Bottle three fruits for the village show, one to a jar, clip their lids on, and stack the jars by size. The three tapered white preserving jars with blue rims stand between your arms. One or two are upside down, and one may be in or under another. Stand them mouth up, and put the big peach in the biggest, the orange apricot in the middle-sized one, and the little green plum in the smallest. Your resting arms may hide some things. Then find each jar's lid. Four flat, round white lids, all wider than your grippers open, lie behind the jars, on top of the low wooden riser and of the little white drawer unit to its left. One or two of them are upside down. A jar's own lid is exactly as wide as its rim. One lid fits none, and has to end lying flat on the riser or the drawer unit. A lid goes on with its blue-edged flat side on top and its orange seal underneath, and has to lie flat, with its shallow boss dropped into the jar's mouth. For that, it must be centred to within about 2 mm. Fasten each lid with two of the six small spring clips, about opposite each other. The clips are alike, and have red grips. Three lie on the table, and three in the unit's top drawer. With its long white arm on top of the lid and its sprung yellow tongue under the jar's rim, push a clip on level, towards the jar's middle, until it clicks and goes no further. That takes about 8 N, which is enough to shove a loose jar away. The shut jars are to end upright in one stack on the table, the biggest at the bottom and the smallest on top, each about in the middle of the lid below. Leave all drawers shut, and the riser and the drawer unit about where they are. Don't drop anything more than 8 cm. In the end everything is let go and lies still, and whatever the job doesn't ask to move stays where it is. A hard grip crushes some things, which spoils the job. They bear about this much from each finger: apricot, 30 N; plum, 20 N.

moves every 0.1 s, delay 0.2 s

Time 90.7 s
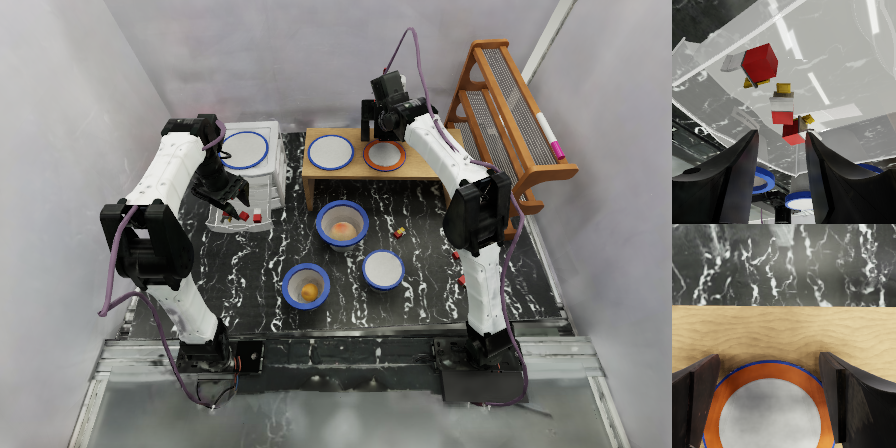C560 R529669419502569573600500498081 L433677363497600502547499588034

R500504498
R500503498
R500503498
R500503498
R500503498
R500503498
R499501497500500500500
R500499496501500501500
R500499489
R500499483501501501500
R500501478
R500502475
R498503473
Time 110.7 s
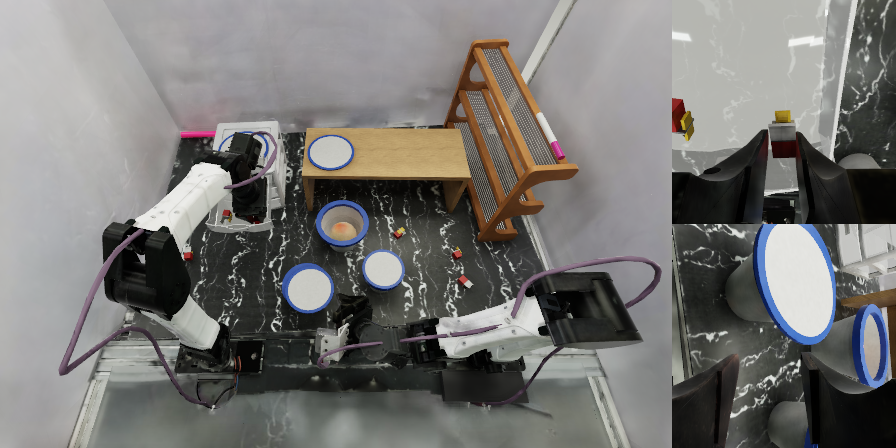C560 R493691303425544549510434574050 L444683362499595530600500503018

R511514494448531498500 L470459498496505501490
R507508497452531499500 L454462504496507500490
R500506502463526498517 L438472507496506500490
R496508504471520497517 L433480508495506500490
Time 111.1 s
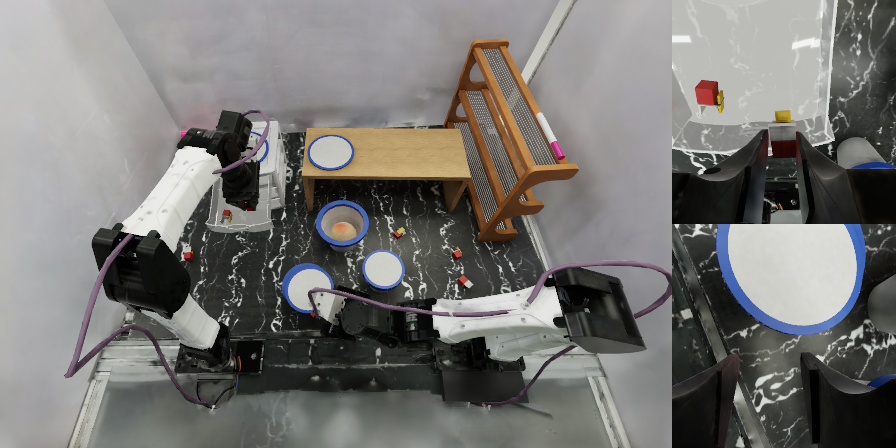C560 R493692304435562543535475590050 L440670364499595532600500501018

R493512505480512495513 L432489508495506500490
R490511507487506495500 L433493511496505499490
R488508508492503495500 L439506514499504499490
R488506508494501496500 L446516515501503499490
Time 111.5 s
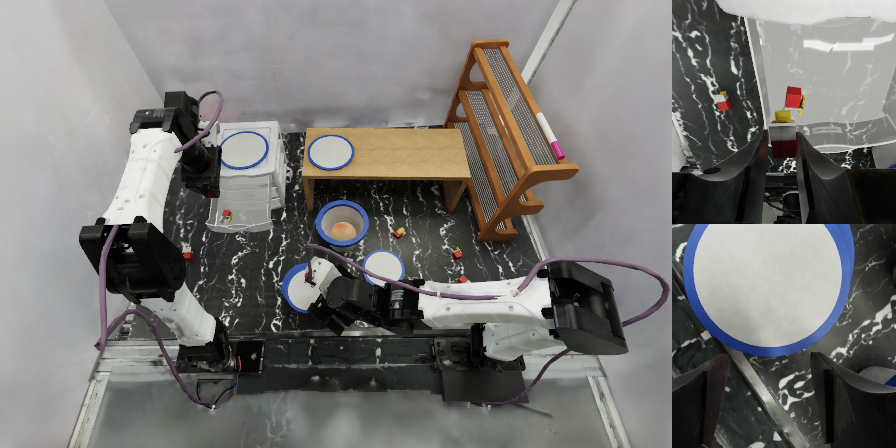C560 R490692307441571539553497585066 L417664369498595530600502502018

R489505508495501496500 L459535518504503500490
R490504508496501496500 L467549525507504501490
R492504507496501496500 L473564522506504500490
R494503505496501497500 L474569521505503500490
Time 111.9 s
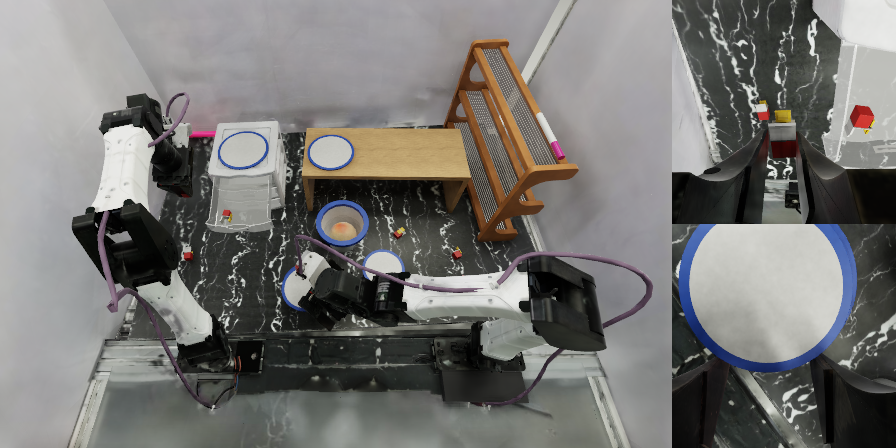C560 R485693310442572538554499584066 L400671372497596528600503502018

R497503504496501497500 L474568517504502499490
R499503502496500497500 L475566513504501499490
R500503502497500497500 L481555510503500499490
R500503501497500497500 L487546507503500499490
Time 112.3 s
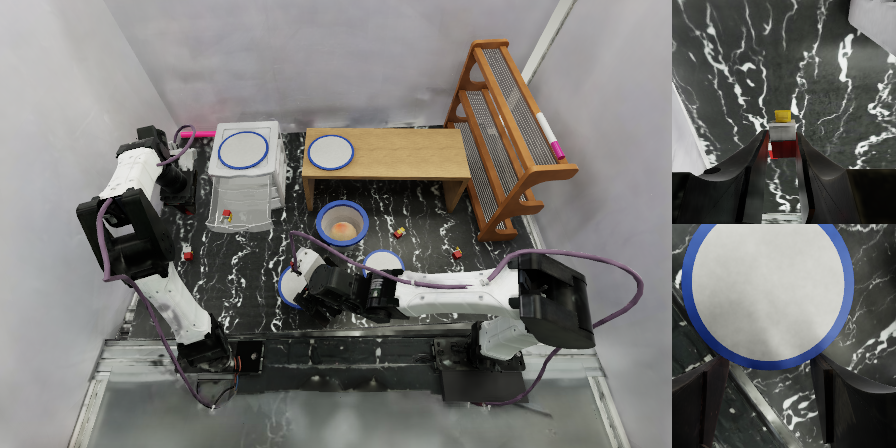C560 R483693311443573538555499584066 L393694374498597525600502501018

R500503501497500497500 L493531507503500499490
R500503501497500497500 L497521506503501499490
R500503501497500498500 L498512505502501498490
R501504500497500498500 L499508503
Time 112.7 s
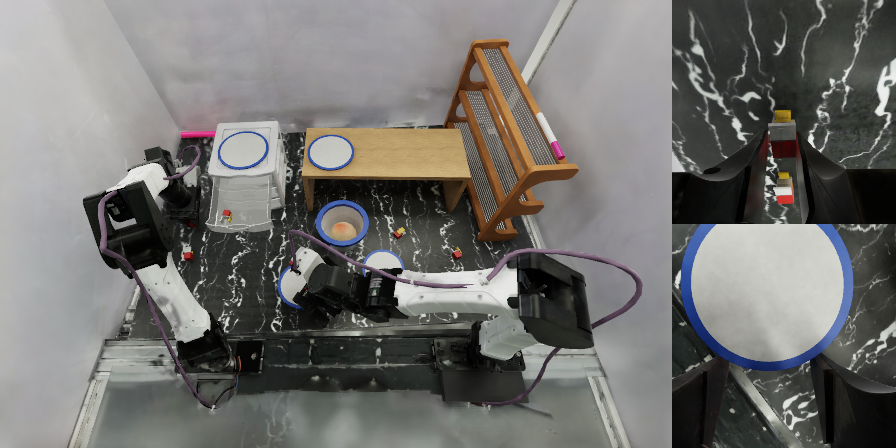C560 R483693311443573538555499584066 L390709374498597524600502501018

R502503499 L499505501
R502502499 L500502500
R502501499
hold
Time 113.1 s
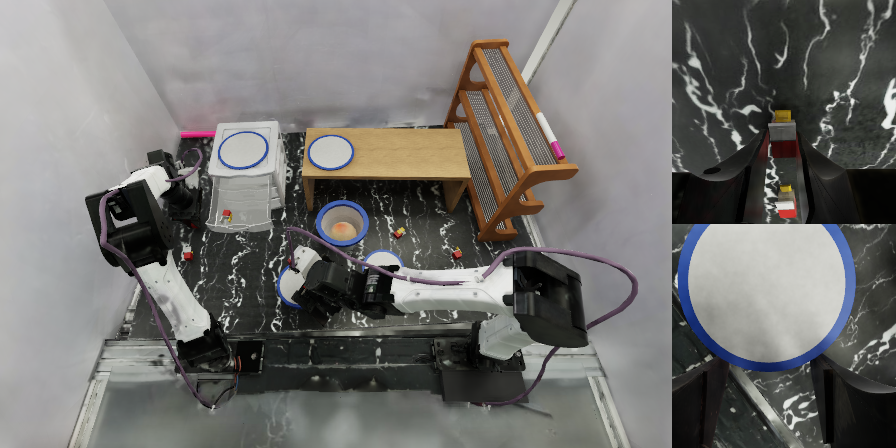C560 R483693311444575536554501584066 L389712375498597525600502500018

hold
hold
hold
hold
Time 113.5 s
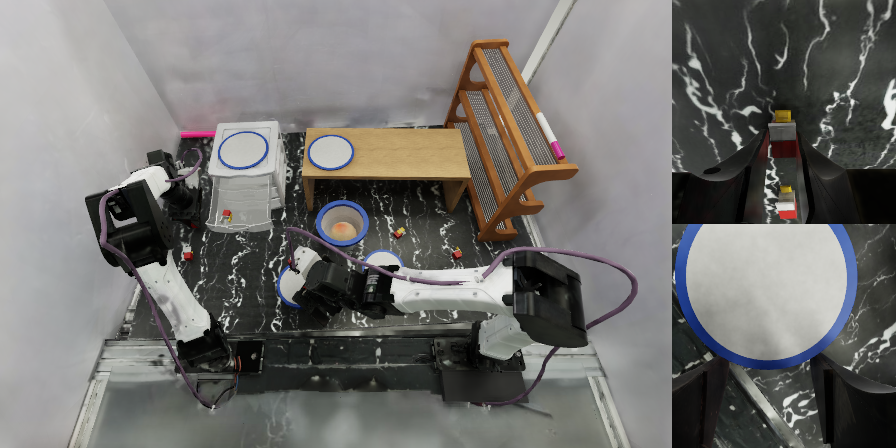C560 R483694311445576535554501584066 L389712375498597525600502500018

hold
hold
hold
hold
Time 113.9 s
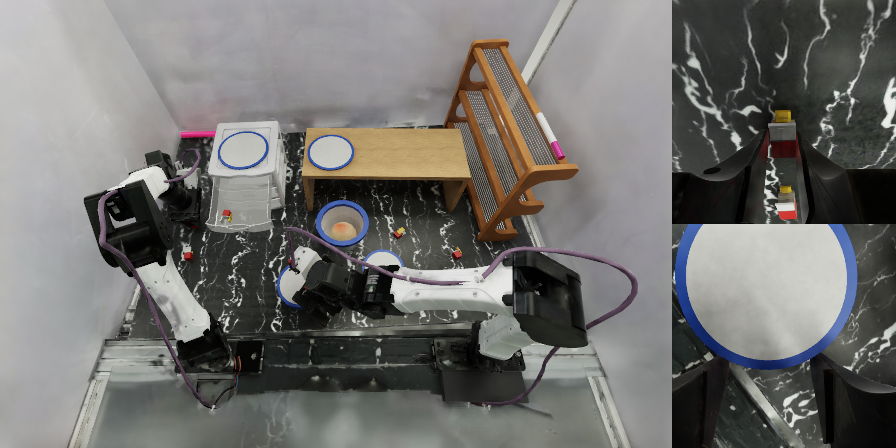C560 R483694311445576535555501584066 L389712375500597526600500500018

hold
R503499499 L500500500500500501522
R505499497 L499500500500500501522
R512494495500500498500 L499500500500500501520
R518488492499500497500
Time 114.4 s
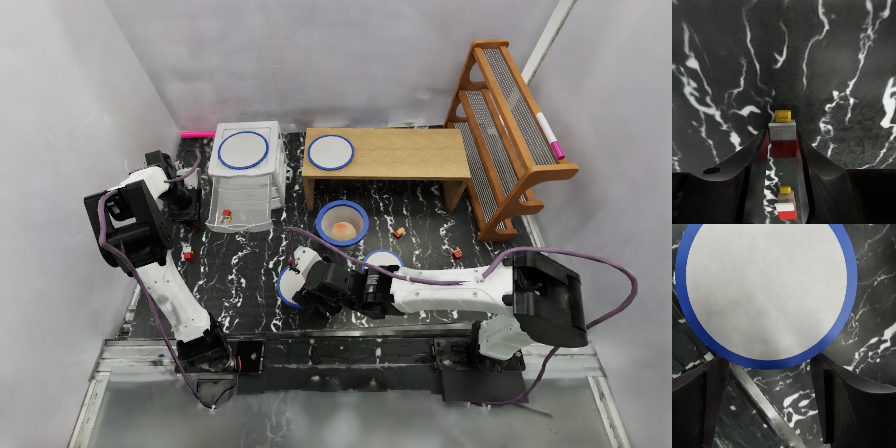C560 R483694311445576535555501584066 L389712375500597526600500500027

R518476492
R514466494
R506465496501500501500 L500494498499500501500
R501468497 L501489495
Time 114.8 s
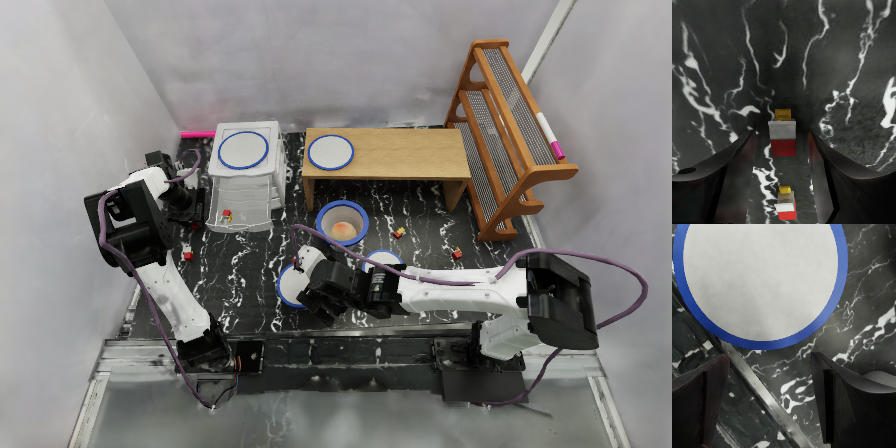C560 R487690310447577535555501583066 L389712375500597526600500500038

R503482497 L502479491497500500500
R504491496 L503470488496500500500
R504496496 L503454484496500500525
R503497497 L502439484498500500525
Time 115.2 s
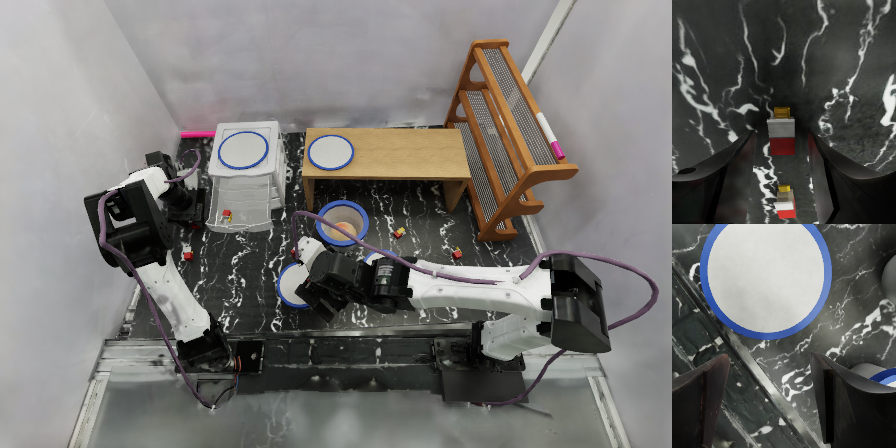C560 R486682310445576535555501583066 L390712373501597524600499500038

R501495497 L508424478496492498518
R500495498 L515417471493483494500
R500495498 L527418467488468488500
R500495499 L537423464484454483500
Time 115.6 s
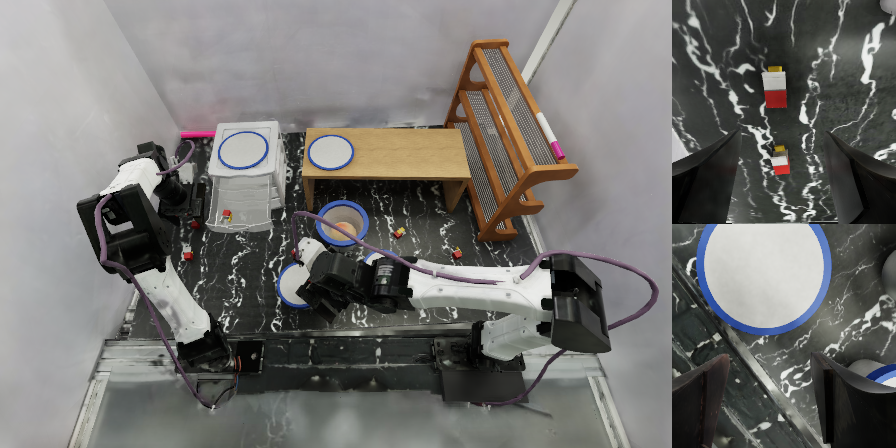C560 R487682310447577535555501583066 L391699370502598521600498501063

R500496500 L542429469484448480500
R500498501 L545431473485447479500
L542442482486448480500
L539454488486449481500
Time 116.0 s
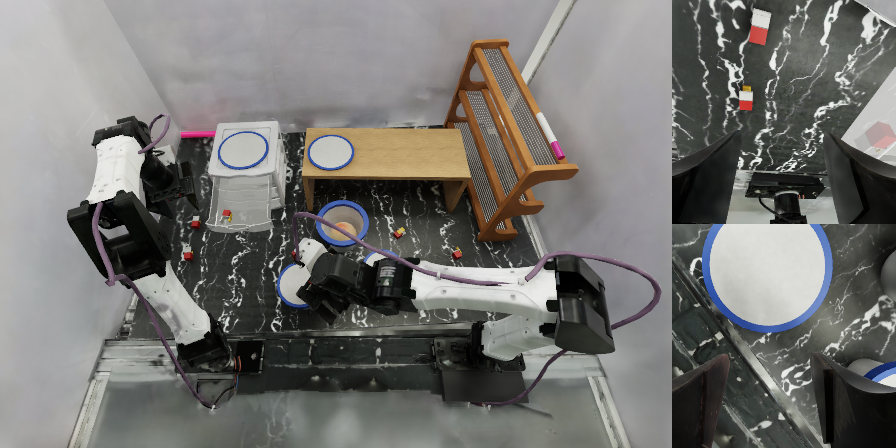C560 R487681309446576535555501584066 L397678366506599515593489536063

L536477492482449482500
L534496495479450482500
L533508497476452482500
L531511498476454483500
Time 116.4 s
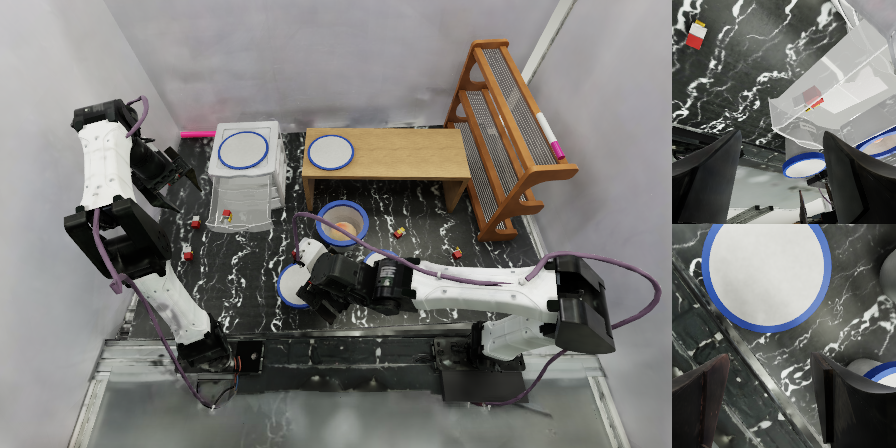C560 R487681309446576536555500583066 L405666365515598512565481574063

L530519499481462486500
L528526500484469488500
L525526497488479492500
L521520496492486495500
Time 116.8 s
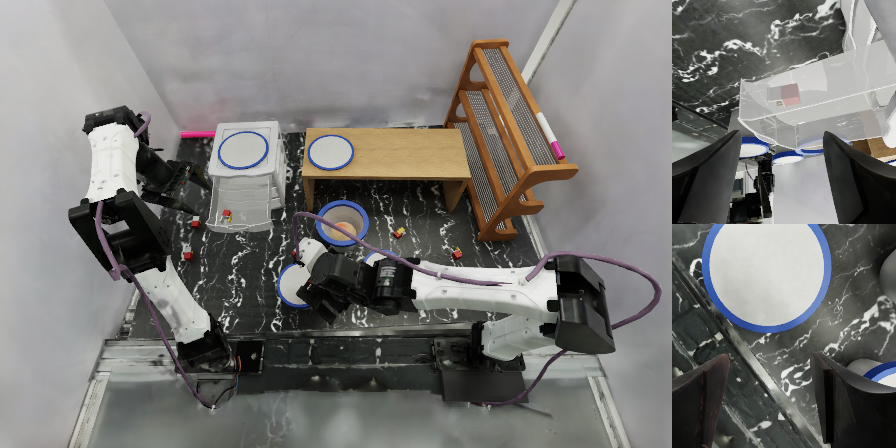C560 R487681309446576536555500583066 L411671365525597501530491595063

L514509498496492497500
L509502499499494499500
L504499502500496501500
L502499502501497501500
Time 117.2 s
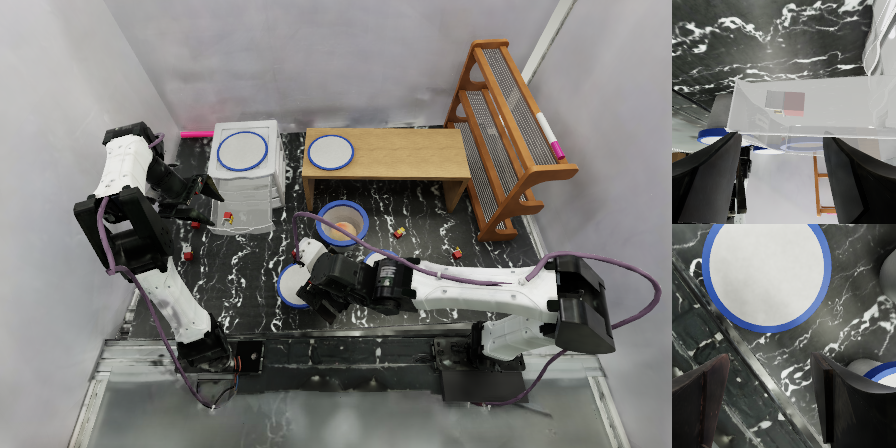C560 R487681309446576536555500583066 L417678362532594494518500598063

L500498502501497502500
L499499502501498502500
L499498501501499503500
hold
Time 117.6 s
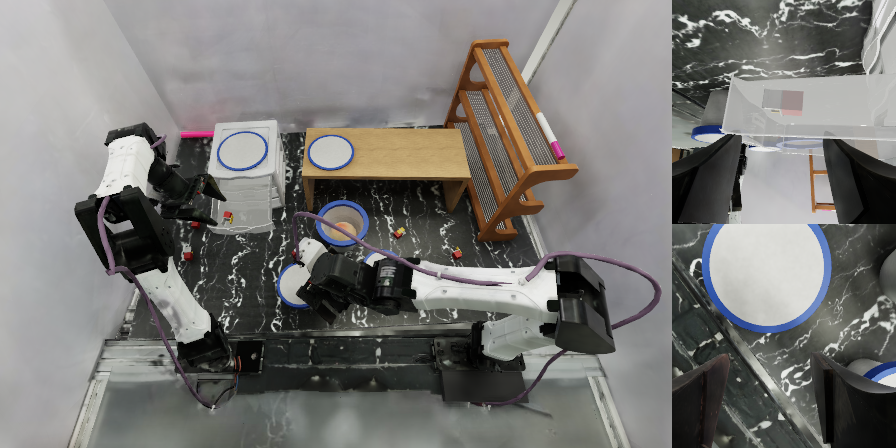C560 R487681309446576536555500583066 L419678363534594495516500599063

hold
L497501498
L498502497
L498502497
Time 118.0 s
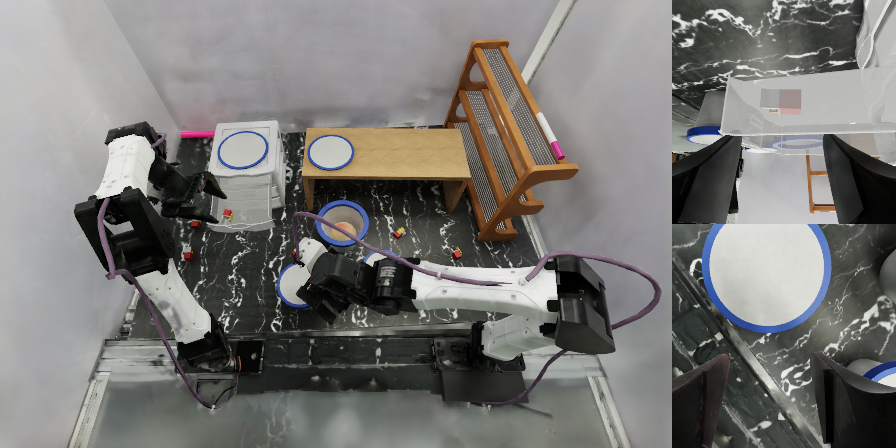C560 R487681309446576536555500583066 L419677364533594497515498599063

L498502497
L498501498
L499501498
hold
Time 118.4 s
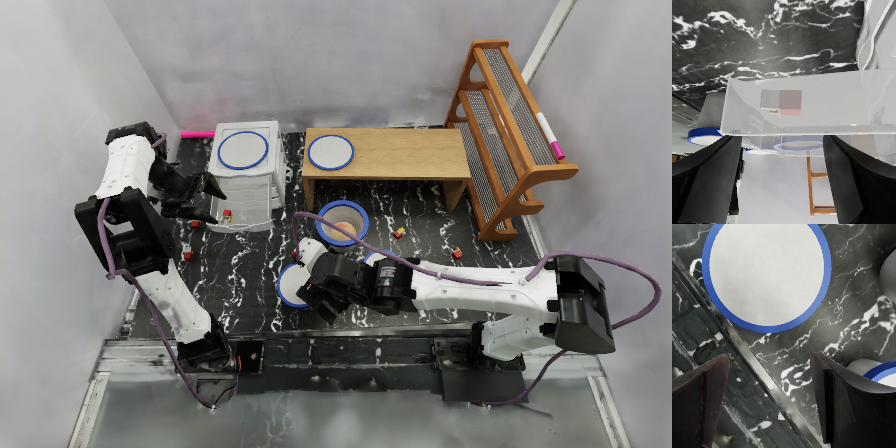C560 R487681309446576536555500583066 L419678364532595497515498599063

hold
hold
R507501506499505499479 L500496499
R515502513497511498479 L499492499499500500500
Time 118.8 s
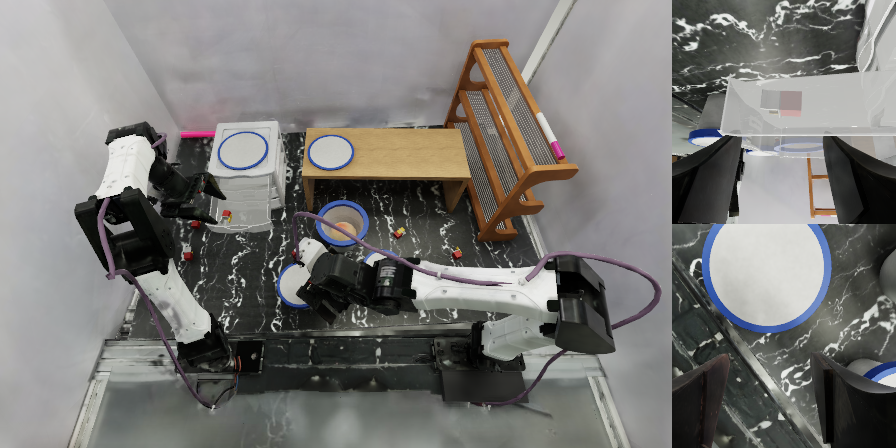C560 R487681309446576536555500583066 L418678364531595497515499599063

R531503527494522497484 L491490499499499510490
R546504540492533495500 L484487499498498520490
R554501550493541496500 L485488503502495535493
R557497552494545497500 L490487508507492547500
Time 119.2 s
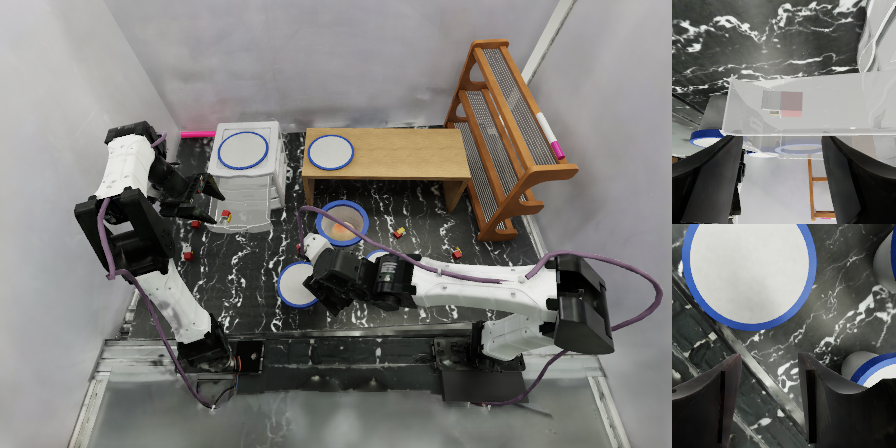C560 R491682313451578538563502578046 L417678363528596496515500599058

R555494551497547499500 L506488508511495547500
R555494550499548499500 L518490506513498541500
R556496549500549498500 L513498502510498529500
R556499547499549497500 L504505499506497519500
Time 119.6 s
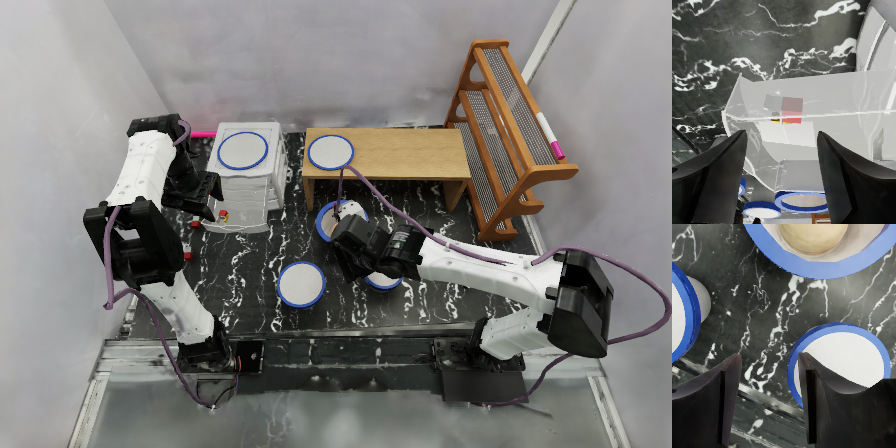C560 R506682330472582550590504544046 L418676364488599500516502599054

R557502546499549496500 L495504499504495511500
R558506545498549495500 L494499501503496506500
R555506546499549497500 L499494502504497502500
R551505548501549499500 L501493502503498500500
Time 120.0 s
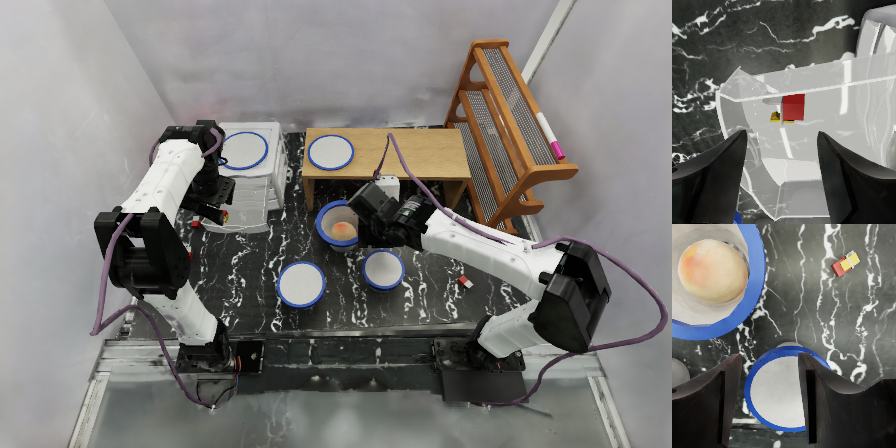C560 R520680346497582557600505498046 L420678363468595504517502599054

R542519538503548499500 L502493501503499499500
R535533526504546498500 L503494500
R525553509503539495500 L503494500
R517564500502534494500 L503495500
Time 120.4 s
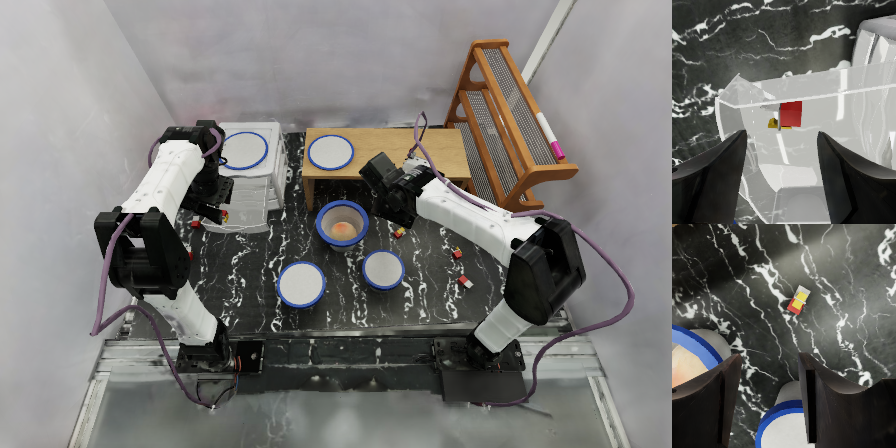C560 R533682361522582553588506453046 L419678363466594505516500599054

R513557495501525493500 L502498500
R512549491500518492500 L502500500
R510529491500511493500 L502500500
R509514493501506494500 L502500500
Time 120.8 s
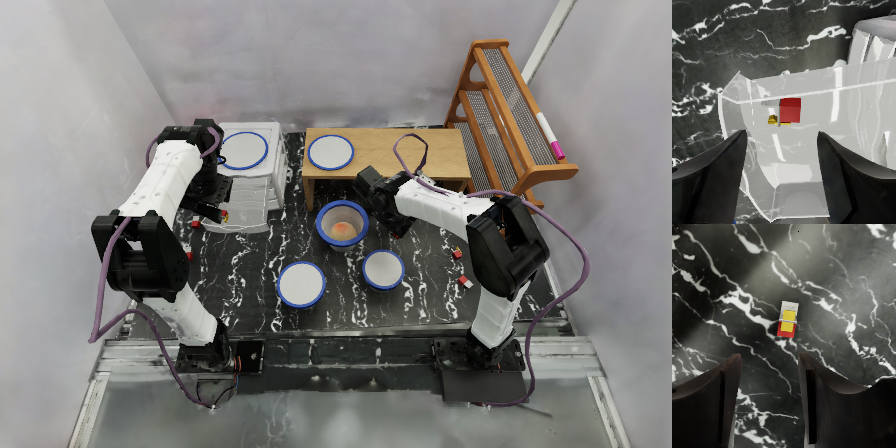C560 R536699363539582542570503429046 L419677363466594507515498599054

R511507493501504495500 L502500500
R511505493500502494500 L502500500
R511505492499501494500 L502500500
R511506492499501494500
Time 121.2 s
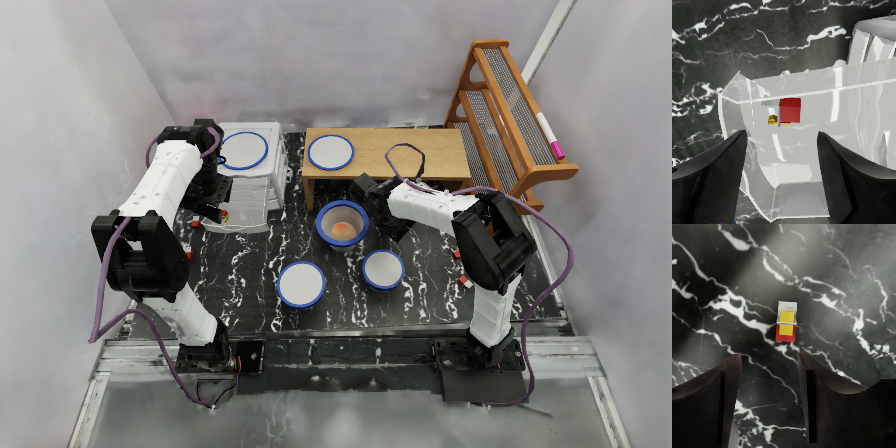C560 R536703363542581541565504424046 L420677363466594507515498599054

R510506492499500495500
R507505493499500496500
R504502496
hold
